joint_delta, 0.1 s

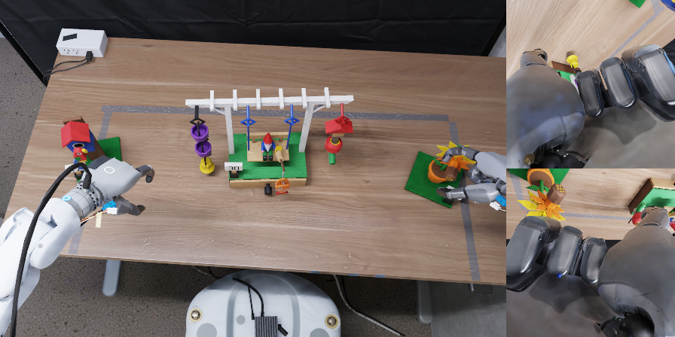R joints -81 -38 44 -125 -9 -2 58, 438 -363 278, 12 52 -85, -95 30 5, 67, tips -54 -127 238, -52 -205 238, -20 -146 137, 1 -146 132, 19 -154 122. L joints 102 52 -43 -141 29 -9 -44, 385 288 235, 10 -8 -99, 99 -11 10, 52, tips -40 139 235, -39 202 236, -8 146 136, 12 148 130, 31 153 121. Camera 26 25 1133, 43 2 -90, 5 -100 0

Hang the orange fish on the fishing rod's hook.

R500500500500500500500501t500500500i500501500 L506469458533455494484502t500500500i500500500m500500500r500500500
